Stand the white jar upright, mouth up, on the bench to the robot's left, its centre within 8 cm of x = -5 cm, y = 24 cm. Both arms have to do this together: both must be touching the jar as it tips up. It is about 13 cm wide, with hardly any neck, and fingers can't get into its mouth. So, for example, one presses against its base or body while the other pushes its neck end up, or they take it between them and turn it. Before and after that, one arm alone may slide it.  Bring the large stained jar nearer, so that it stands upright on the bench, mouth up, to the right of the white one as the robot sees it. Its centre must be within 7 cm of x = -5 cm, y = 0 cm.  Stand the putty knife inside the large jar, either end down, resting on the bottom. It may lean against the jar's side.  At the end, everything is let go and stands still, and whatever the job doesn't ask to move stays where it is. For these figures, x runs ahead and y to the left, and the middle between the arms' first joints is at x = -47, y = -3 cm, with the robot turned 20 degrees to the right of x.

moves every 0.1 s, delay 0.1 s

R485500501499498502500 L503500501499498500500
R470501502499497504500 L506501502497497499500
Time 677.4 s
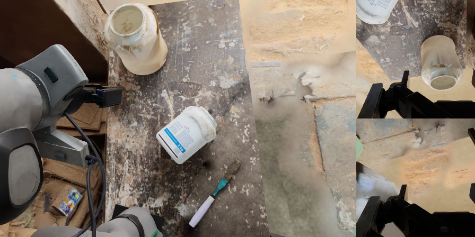C574 R612618260511587548402501521088e567579116 L438624301511590543402501522088e420578153

R459501503498496506500 L508501502496496499500
R450501503498495507500 L510502503495495499494
R446501502498495508500 L511501504494494498494
R443501502498494509500 L513500505493493498494
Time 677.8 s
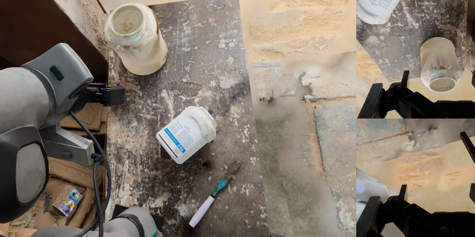C574 R602619262505588547401497516088e570579116 L439626301509591542402501518082e421576155

R456500500499496507500 L510498505494495498500
R456500499498496507495 L510498505493495498489
R454502499498496508495 L510499505493494498489
R448503499498495509495 L512500504493493497490
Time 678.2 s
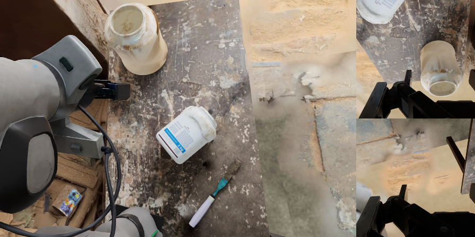C574 R589620263497589546401491512083e573579115 L441627302508592538401503513072e422573158

R459502499498496507500 L510500504494495498500
R458505500498496508500 L510501504494495498490
R455507500497495508500 L510502504493494498489
R449509501496494509500 L511502504492493497490
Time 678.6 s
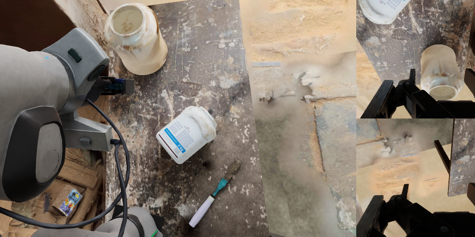C574 R578621263489589544401484507083e577579115 L444628302507594534400505508062e423570161

R459507502497496507500 L509501504493494498500
R458508503497496508493 L509502504493494498490
R456509505497495509493 L509504504493493498489
R450511506497494510493 L510505504492492498490
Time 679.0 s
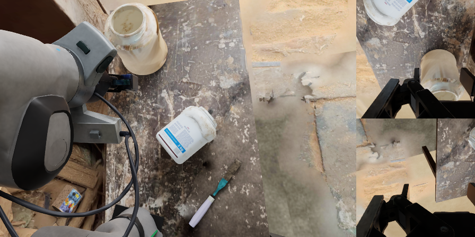C574 R566623263481589541402478502076e581577117 L446630303507595530400506503051e424567164

R460509506498496508500 L508503504494494498500
R458511506498496508500 L507505505493493498490
R456512506498495508500 L507506505493493498489
R450515506497494510500 L508508505492492497490
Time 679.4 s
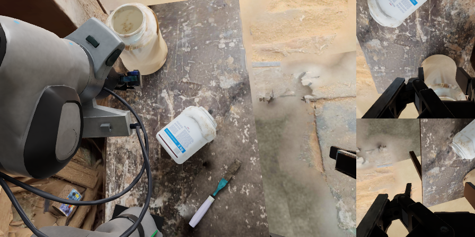C574 R555626264472588538404471497076e585574120 L448633303507596526400507497041e425565168

R461512505498496508500 L507506504493493498500
R460514505497495508492 L508507504493493498490
R458515506497495509492 L508509504492492498489
R452517506497493510493 L509511505492491498490
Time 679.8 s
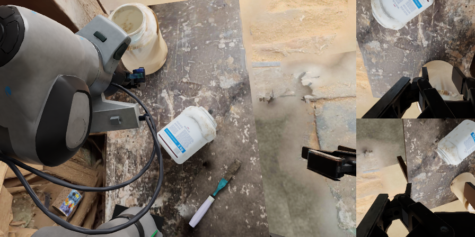C574 R544630264464587534407463494068e589570125 L450636304507598521401509491030e427562172

R462514505498494508500 L507508505493493498500
R462517505498493508500 L508510505493493498490
R461519505498493509500e508480532 L508512505492492497489
R457522505498492511500e509478539 L509514505491491497490
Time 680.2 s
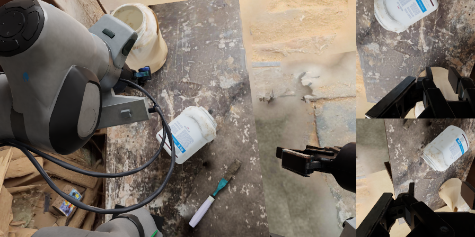C574 R533635265455584529411456490068e593566132 L452641304507599516402509484020e428559177

R467518505498493508500 L507510505493492498500
R467521506498493509493 L507513506492492498490
R464522506497492510493 L508515506492491498489
R459525506497491512493 L509519506491490497490
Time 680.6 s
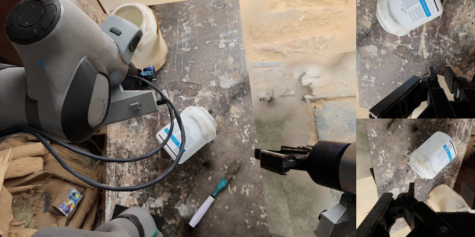C574 R523641265446581524416448485062e595561141 L454646305507599510403509477010e429557182

R468520506498493509500 L508514506493492498500
R468523507498493509500 L508516507493492498492
R466524508497493510500 L508519507493491497491
R461526509497492512500 L509523508492490497492
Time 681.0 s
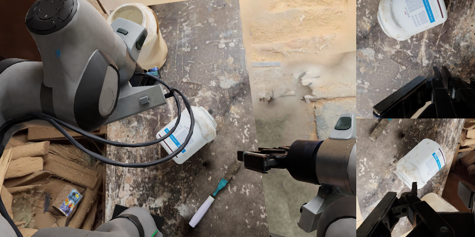C574 R514649265436575517423439481061e596556153 L456652305508600503405508470001e431555188

R470521510498494508500 L507518508493492497500
R471526512498493508500 L508521509493491497500
R470528512498492509500 L508524509492490497500
R466532511498491512500 L509528509492488497500
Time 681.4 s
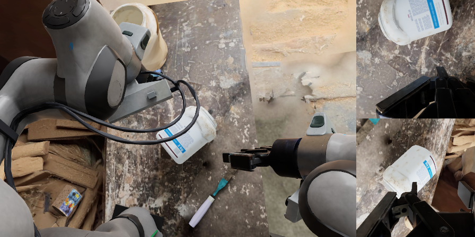C574 R506656265428569510431431477061e593553167 L457659305510599496408508462001e432553196

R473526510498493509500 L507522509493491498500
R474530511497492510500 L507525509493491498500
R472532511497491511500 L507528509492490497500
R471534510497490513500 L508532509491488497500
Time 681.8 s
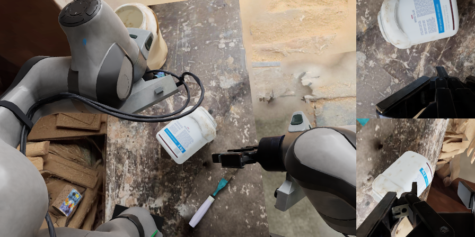C574 R499665265421561501441424475061e585552181 L459667305512599490411506454001e433552204

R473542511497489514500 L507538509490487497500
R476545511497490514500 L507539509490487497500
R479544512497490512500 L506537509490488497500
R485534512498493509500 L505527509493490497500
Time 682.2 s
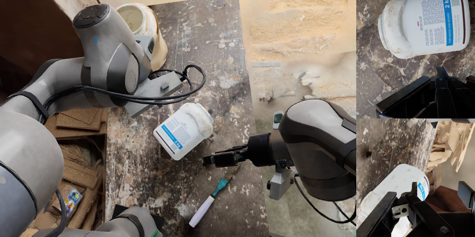C574 R493676265413549490455415473061e573554195 L460678305515597482417502444001e434552215

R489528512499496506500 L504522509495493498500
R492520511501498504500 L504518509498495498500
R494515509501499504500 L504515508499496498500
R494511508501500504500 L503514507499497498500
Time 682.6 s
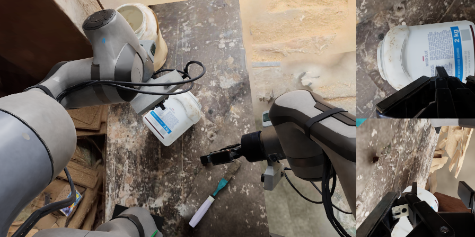C574 R491685266413546485459413472061e563559206 L460685306517596479420501441001e435552223

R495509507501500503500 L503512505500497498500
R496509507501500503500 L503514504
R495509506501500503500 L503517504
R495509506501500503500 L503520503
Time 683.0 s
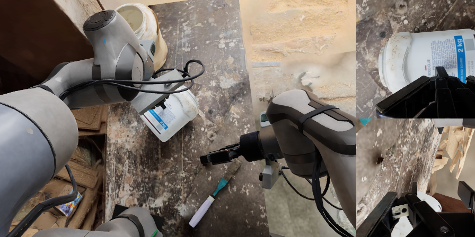C574 R491688266412546485460413472061e561561209 L460685307518596479420501440001e435552224

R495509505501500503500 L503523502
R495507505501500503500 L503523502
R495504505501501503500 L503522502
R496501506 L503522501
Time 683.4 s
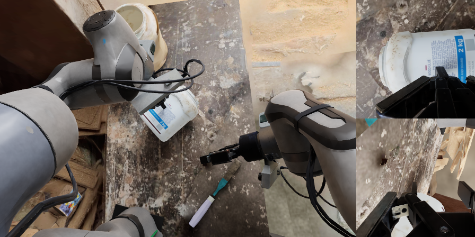C574 R491691266412545485460413472061e559562210 L460685307518596479420502439001e435552224

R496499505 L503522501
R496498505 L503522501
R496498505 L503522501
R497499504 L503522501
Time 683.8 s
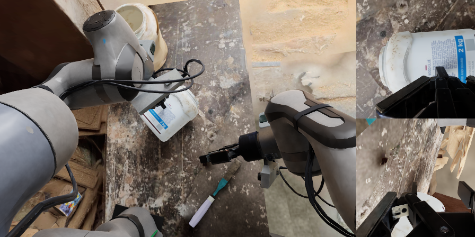C574 R490691267411544486461412472061e559562211 L460685307518596479420502439001e435552224

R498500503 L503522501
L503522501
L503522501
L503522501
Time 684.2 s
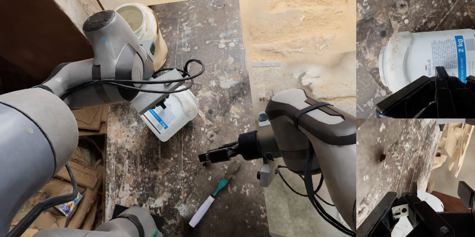C574 R489691268411543486462412471061e559563212 L460685307518596479420502439001e435552224

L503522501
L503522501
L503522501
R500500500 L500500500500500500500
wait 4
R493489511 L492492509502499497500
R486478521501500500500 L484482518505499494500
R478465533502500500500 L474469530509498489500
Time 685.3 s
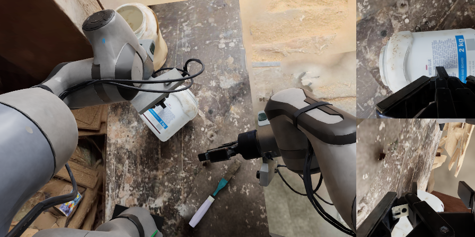C574 R488689270411543487463412470061e558563212 L459684308518596480421503439001e434552224

R473456539 L468458538512497484500
R473461537502500498500 L468461538515497481500
R476471533502500497500 L471467533516497480500
R484496522502500496500 L481492522514498482500
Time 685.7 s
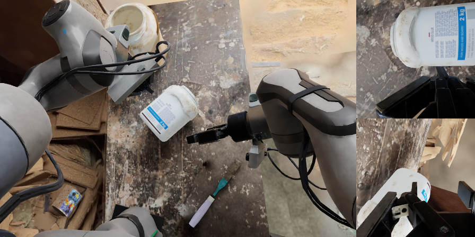C574 R480678283409540489465412468061e558563212 L450676320534594493426523437001e432552223

R490515513501499495500 L489511514512499485500
R495529508500499495500 L494524510510499488500
R497530506500500496500 L497526506507499492500
R497528506500500497500 L497525505505500496500
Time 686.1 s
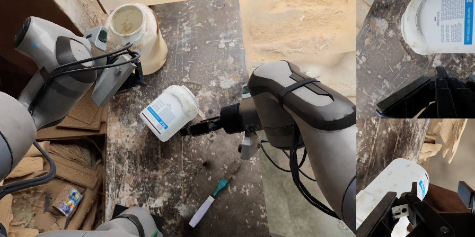C574 R477681285410542489464413467061e556565214 L447680323547588503431539439001e430552225

R498523506 L498521505503500498500
R498518505 L499517505503500498500
R499514505 L500515504503500498500
R499511504 L500513504503501499500
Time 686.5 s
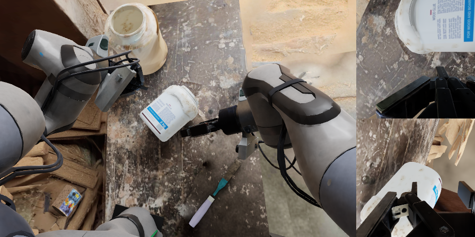C574 R477687286411543489462413467061e553568217 L447686323549587505432541439001e430553230

R500509504 L500512504
R500509504 L500511503
R500509504 L501510504
R500508503 L501510504
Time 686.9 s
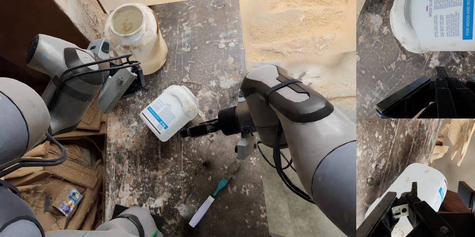C574 R477690286411544489462414467061e551569218 L446689323549587505432541439001e430554232

R500506503 L501507504
R499503503 L502504504
R499501503 L502502504
R499500503 L502500505
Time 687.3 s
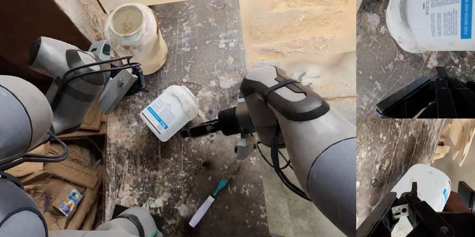C574 R477691286411544489462414467061e551570219 L446691323549587504432541439001e430554234

R500500502 L502500505
L503500505
L502500504
L501501502
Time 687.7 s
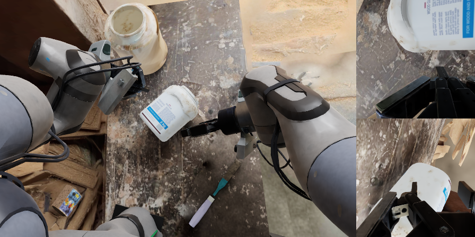C574 R477691287411544489462414467061e551570220 L446690324549587506432543440001e431554234

hold
hold
hold
hold
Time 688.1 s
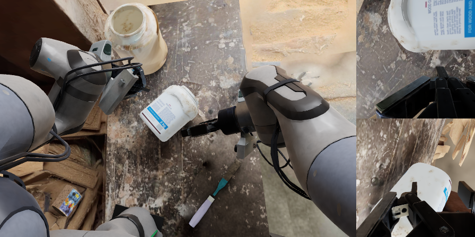C574 R477691287411544489462414467061e551570220 L446691324549587506432543441001e431554234

hold
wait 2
R498514501 L501514500
R497526502 L501526500
R496530503 L501530499
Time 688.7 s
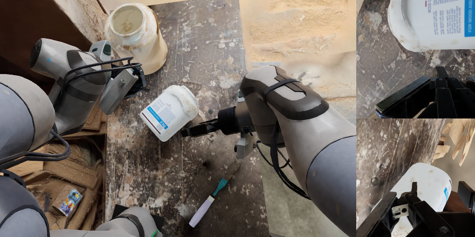C574 R476693287411543489462414467061e550572221 L447692324550586507432544441001e431555236

R493532506 L503532495
R491527510 L505527493
R491520511 L507519494
R490511512 L509510493
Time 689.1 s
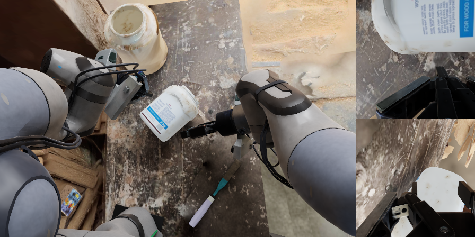C574 R475702288411544489462414467061e547577225 L447701323549587506432543440001e432557242

R491504512 L509503491
R492500511 L509499490
R494498509 L508498489
R494498509 L508497488
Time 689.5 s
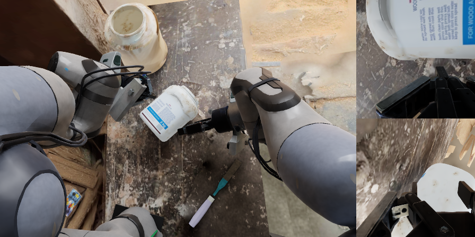C574 R472703291411543489463414465061e545580227 L449703322549587506432543440001e432557243

R494499508 L508496487
R493500509 L508494486
R494500508 L507493487
R495500506 L506492488
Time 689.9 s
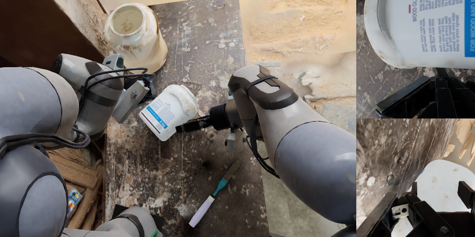C574 R471703292410543489463414465061e545580228 L450704321549587506432542440001e433557243

R496499505 L507492488
R497499505 L507492487
R497499505 L507492487
R498499505 L507492487
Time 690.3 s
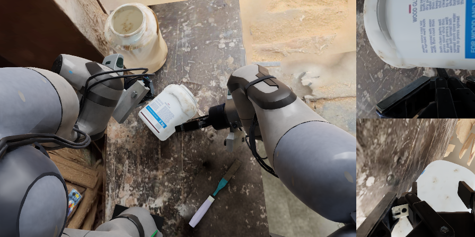C574 R470703293410543489463414466061e544581228 L450704321548587507432542440001e433557243

R499499505 L508492486
R499499506 L508492487
R500499506 L509493487499502497500
R500499506 L509495487499502497500
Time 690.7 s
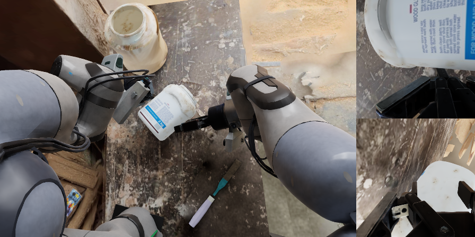C574 R470703292410543488463413466061e544581228 L450703321547588508432542440001e433557242

R500499506 L509496487498502497500
R500499506 L509496486498502497500
R500499506 L509496486498502497500
R500499506 L509496486498502497500
R501492506501501498500 L508488487498501497500
R502485506 L508481487498501497500
R504474507506496493500 L506470485495497499500
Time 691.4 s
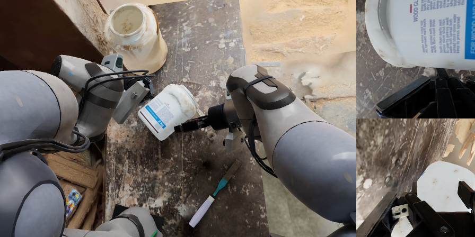C574 R470703292410543488463413466061e545580227 L450702321548588509432543441001e433556240

R506463508510492489500 L504461482492492500500
R507457509514489485500 L501458478489489501500
R506454509516488484500 L499458476488487501500
R503461507518487484500 L495465473486486501500
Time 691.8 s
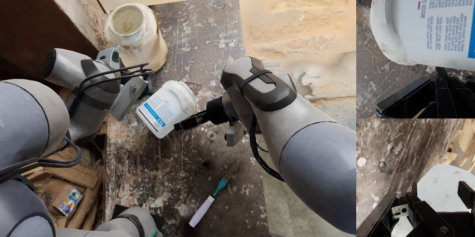C574 R471695294417553483459421454061e546576224 L449693321545589509437539433001e432554232

R500468506519487485500 L492472471485486501500
R496476505520486486500 L489480470485486500500
R493481505520486487500 L488485470484486500500
R490483506521485488500 L486488470484485500500
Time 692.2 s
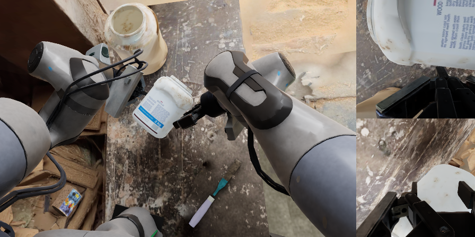C574 R472689295428567482458437435061e547571218 L445686318542590507448531421001e431552223

R488484506522485489500 L485489470484485500500
R485484506523484490500 L484489470484485499500
R483484505524483491500 L483490469484485499500
R481485505524483493500 L482490468484485499500
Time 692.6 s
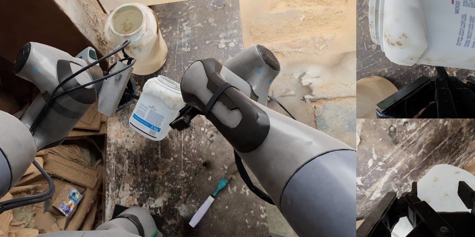C574 R469687296439578485463455419061e545570215 L439684313542591504461522411001e430552219

R479485504524483494500 L482491468484484499500
R477485503524482495500 L482492468484484498500
R475485503524482495500 L481493469485484498500
R472486502524481496500 L480495469485484497500
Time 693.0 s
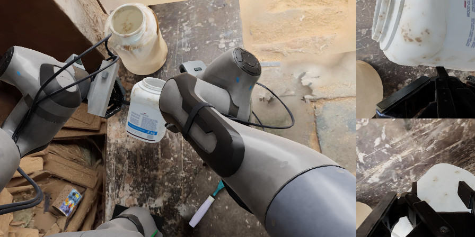C574 R464687297446584493475476406061e543570212 L432683308543590501476512404001e429552216

R470487501525481497500 L479496470485484497500
R468489500525480498500 L479497470485483497500
R468491499524480499500 L480497471485483497500
R468495498524480499500 L481498471485483496500
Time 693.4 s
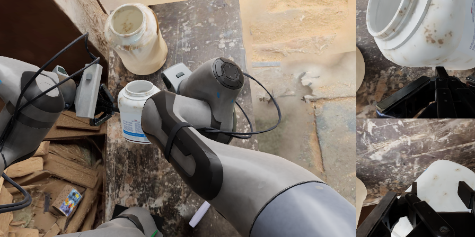C574 R458686299449586503490498401061e540570210 L424684302546589499493503400001e428552215

R467498497524480500500 L482498472485483496500
R467500497524480501500 L483499474486483495500
R466502497523480502500 L483501475486483495500
R467504498522480503500 L484504477486482495500
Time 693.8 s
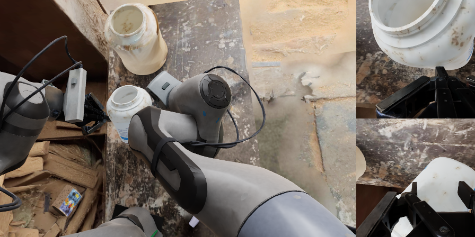C574 R452686300448584514507521402061e538572209 L418685296551586499510493401001e426552214

R468506499522480504500 L485507478486482494500
R470511500522479505500 L488513481486482493500
R472515501521480506500 L490518483486482493500
R478512501515485504500 L494516489489486494500
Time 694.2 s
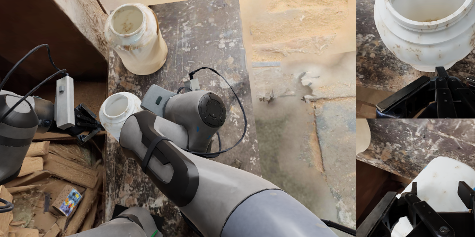C574 R446690300441578521522541412061e536575212 L413688290555584500526484405001e425552215

R483512500510489502500 L496517495491490495500
R486511499507493501500 L497517499493494497500
R487510496505495501500 L496517501495495498500
R488509494504495501500 L494516502496496498500
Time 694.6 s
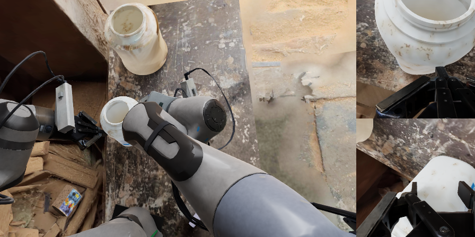C574 R444695302438575522527547416061e535578216 L414692287558582500531478408001e423552219

R489508494504496501500 L494515503497497499500
R490508493504496501500 L493514503497497499500
R490509493503496500500 L493514504498498499500
R490510493503495500500 L493515504
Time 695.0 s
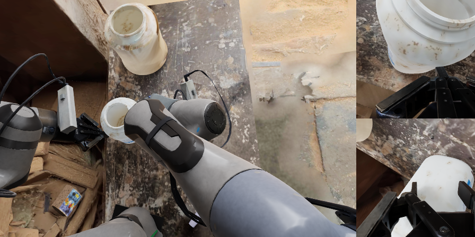C574 R443697302437574523527549417062e534580217 L414695287558581500533476409001e422553222

R491509492503496500500 L493514504
R491507492503496500500 L493511504
R492504492502496500500 L493508504
R492502492502496499500 L493506505
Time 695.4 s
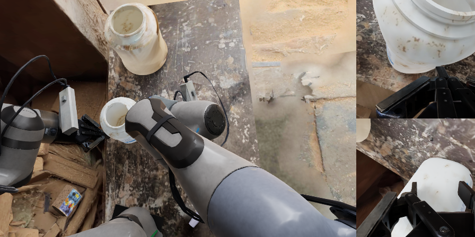C574 R443699303437574523527549417062e533581218 L414697287559581500533476409001e422553224

R492501492502496499500 L493505506
R493501492502496499500 L493505506
R493501492502496499500 L494505505
R494502491501497499500 L495504505
